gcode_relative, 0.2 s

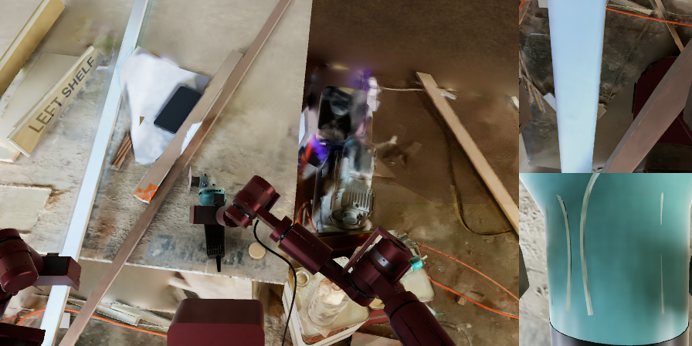R 531 73 36, 39 28 -88, 9 -96 -26, 74. L 330 420 81, -2 1 -100, 2 -100 -1, 74. Camera 48 -46 1180, 47 0 -88, 1 -100 1

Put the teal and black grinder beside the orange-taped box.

T1 G91 G1 X0.2 Y0.3 Z1.3 A0.1 B-0.1 C0.0 S74.0
